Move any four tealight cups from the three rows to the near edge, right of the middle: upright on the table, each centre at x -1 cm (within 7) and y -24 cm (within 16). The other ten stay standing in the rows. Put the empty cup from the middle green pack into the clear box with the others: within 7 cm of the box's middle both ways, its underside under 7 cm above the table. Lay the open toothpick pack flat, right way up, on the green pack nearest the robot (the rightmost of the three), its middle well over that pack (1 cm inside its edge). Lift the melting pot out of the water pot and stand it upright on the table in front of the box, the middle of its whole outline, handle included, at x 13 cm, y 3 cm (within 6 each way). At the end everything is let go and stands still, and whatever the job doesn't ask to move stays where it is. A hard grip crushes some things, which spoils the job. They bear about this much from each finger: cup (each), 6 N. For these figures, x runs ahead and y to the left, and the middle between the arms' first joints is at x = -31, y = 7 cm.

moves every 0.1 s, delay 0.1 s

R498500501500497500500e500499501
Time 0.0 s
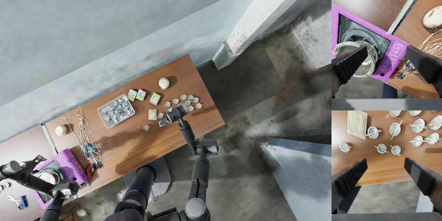C586 R507824251500600495594501534074e549790211 L309809180497600495547506588074e346786148

R492503506501490501500e503496503 L498498500
R484505511502481501500e505491507 L498498500
R479508512503474501500e507486510
R476510513503468501500e509483512
R476514511503465500500e510479514
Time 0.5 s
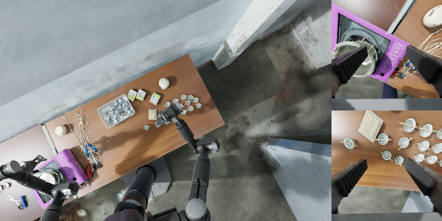C586 R498827255499600498577502564074e551786214 L309809180497600495547506588074e346786148

R477518509502464499500e512476515
R483521508501464499500e513473515
R490523508501466499500e515473514
R499525507501469499500e516473512
R504524507500473499500e515474510
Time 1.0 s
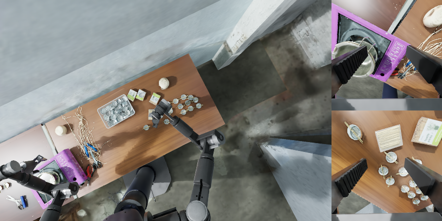C586 R486837258498600501518500598074e556774222 L309809180497600495547506588074e346786148

R510523508500477498500e513476509
R513518508500483498500e511480507
R513514507500488499500e510484505
R509508506500494499500e506491502
R506504503e502497501
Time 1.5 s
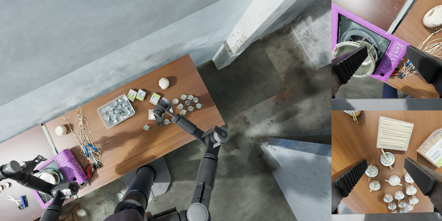C586 R489846261500600500483500599074e562763225 L309809180497600495547506588074e346786148

R502502501
R501501501
R501501501
R501502501
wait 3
R500505501500500500475
R500509501500500500475
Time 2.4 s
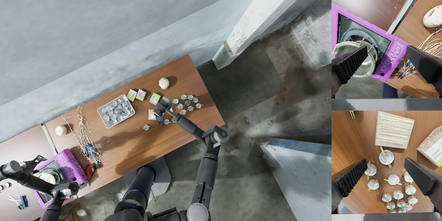C586 R490847262500600500482500598071e562763226 L309809180497600495547506588074e346786148

R500511500500500500482
R500512500
R500512499
R500512499
R500509499
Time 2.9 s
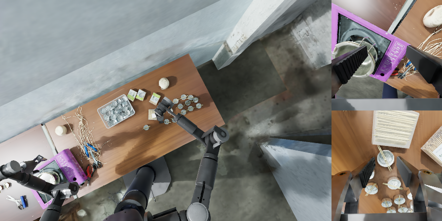C586 R491853262500600500483500599046e562765225 L309809180497600495547506588074e346786148

R500507499
R500504500500500500490
R500502499500500500490
R500500499500500500492
hold
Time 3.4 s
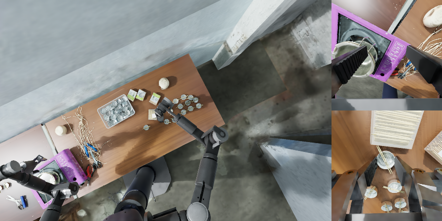C586 R491855262500600500483500599037e562766224 L309809180497600495547506588074e346786148

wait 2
R500497500
R500493500
R500485501
R500478501
R497478495
R494480489
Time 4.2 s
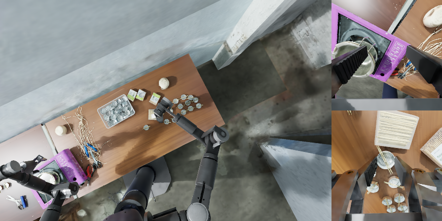C586 R490849261500600500482500598037e562764225 L309809180497600495547506588074e346786148

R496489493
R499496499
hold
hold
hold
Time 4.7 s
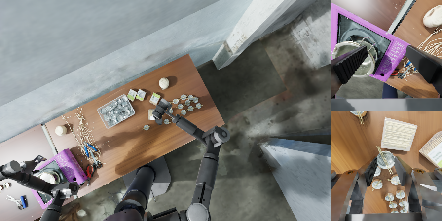C586 R489845259500600500482500598037e563762226 L309809180497600495547506588074e346786148

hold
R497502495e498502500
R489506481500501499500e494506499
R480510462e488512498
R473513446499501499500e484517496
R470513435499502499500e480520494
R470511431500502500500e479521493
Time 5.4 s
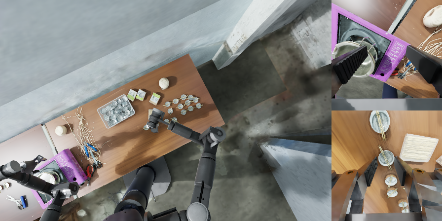C586 R481849242502600500487500599037e559767224 L309809180497600495547506588074e346786148

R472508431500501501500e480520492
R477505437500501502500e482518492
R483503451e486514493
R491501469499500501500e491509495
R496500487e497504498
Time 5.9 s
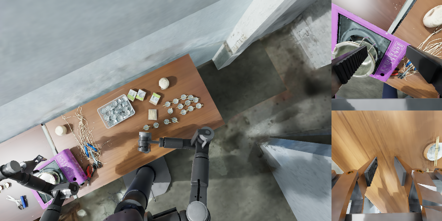C586 R471852213501600501491500600037e550776221 L309809180497600495547506588074e346786148

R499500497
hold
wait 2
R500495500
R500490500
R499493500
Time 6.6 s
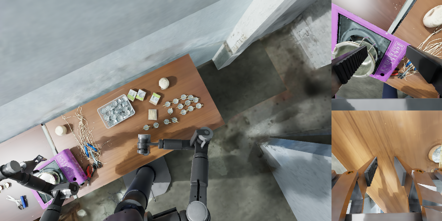C586 R470851209501600500491500600037e549776220 L309809180497600495547506588074e346786148

R499498501
hold
hold
R501500502500499500500e501499501
R502500505500496500500e502496502
R504501510500492499500e504493504
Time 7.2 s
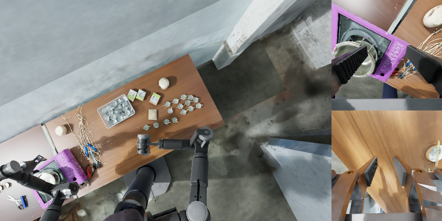C586 R470849210500600500490500599037e549775221 L309809180497600495547506588074e346786148

R506502516500489499500e505490506
R508502521500487499500e508487507
R511501525500486499500e510484508
R511501527500484499500e511482508
R512500530500484499500e511481508
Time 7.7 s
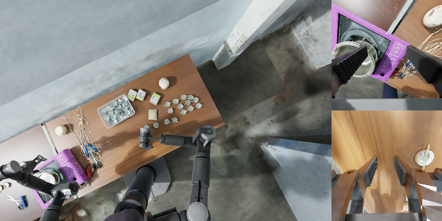C586 R473850219501600499465501594037e552769224 L309809180497600495547506588074e346786148

R513499532500484500500e512481507
R513498533500485500500e513481506
R514497532500486500500e512481506
R513496531501487501500e511482505
R512496528501489501500e510485504
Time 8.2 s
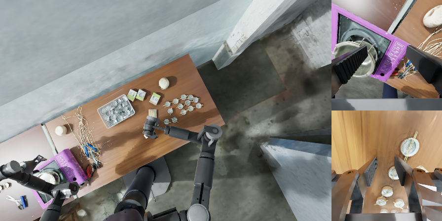C586 R479850235501600499438501578037e558760228 L309809180497600495547506588074e346786148

R510496523501491500500e507488503
R507496518501493500500e505491502
R504498511501496500500e504494501
R502499504e502498500
hold
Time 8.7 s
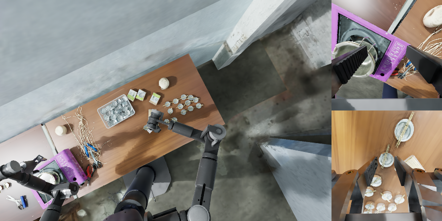C586 R482848244500600500428500569037e561755229 L309809180497600495547506588074e346786148

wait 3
R500500500500500500512
R500500500500500500512
R500500500500500500510
hold
hold
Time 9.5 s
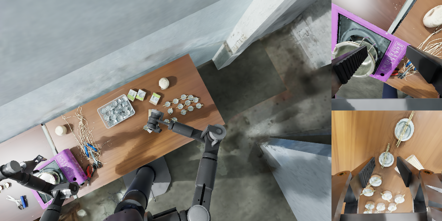C586 R482848244500600500428500569047e561755229 L309809180497600495547506588074e346786148

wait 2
R500506501500496500500
R501512502500492500500
R501514500499495500500
R501513499
R500509499
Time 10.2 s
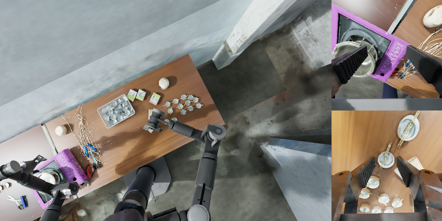C586 R483852244500600500423500564047e561756228 L309809180497600495547506588074e346786148

R500506499
R500506500
R500504499500500500489
R500501499500500500489
R500500500500500500491
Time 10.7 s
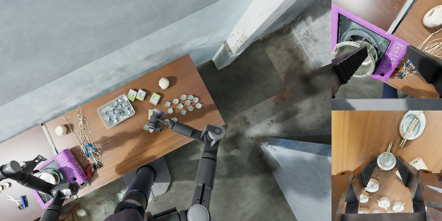C586 R483855244500600500423500564041e561757228 L309809180497600495547506588074e346786148

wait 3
R500496500
R500492500
R500485500
R500480501
R498483499
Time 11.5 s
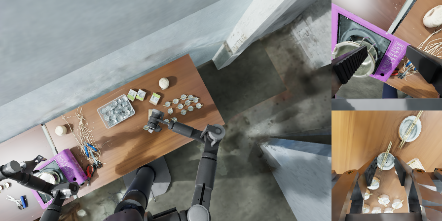C586 R483851244501600500423501563037e561756229 L309809180497600495547506588074e346786148

R497487495
R498494496
R499498499
hold
hold
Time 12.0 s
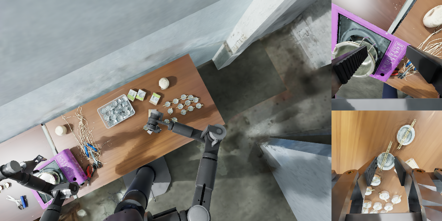C586 R482847242500600500423500563037e560755229 L309809180497600495547506588074e346786148

R498501496e499502500
R493505483500503499500e494507499
R486508467500505499500e488514498
R481510454499505500500e483520496
R478510447499505500500e481523495
R479508447500505500500e479523494
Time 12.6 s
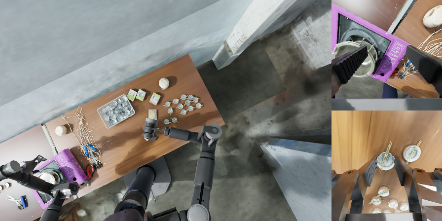C586 R477850228502600500429501571037e557760228 L309809180497600495547506588074e346786148

R480505451500505501500e481521493
R484503460500505502500e485518493
R490502475e491511495
R496501489e496505498
R499500497
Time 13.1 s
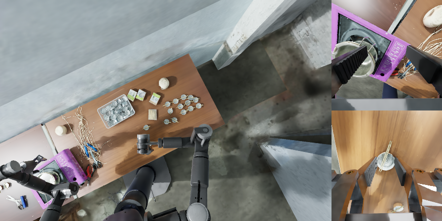C586 R470852209500600500435500576037e549768225 L309809180497600495547506588074e346786148

hold
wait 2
R500505500
R500510500
R500508499
R501505499
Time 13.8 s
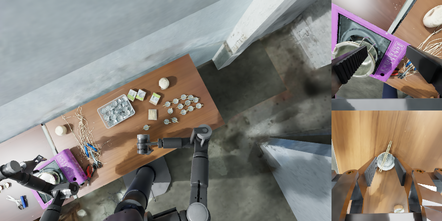C586 R470854209500600500436500577037e549769225 L309809180497600495547506588074e346786148

R500503500e499493504
R500502500500500500512e499493504
R501500501500500500512
R501500500500500500510
hold
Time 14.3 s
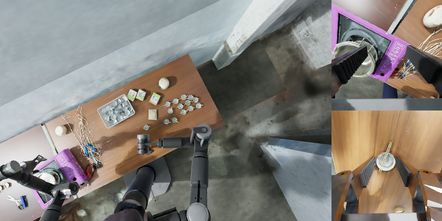C586 R470855209500600500435500576046e549768225 L309809180497600495547506588074e346786148

hold
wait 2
R500496500
R500492500
R500486500
R499480500
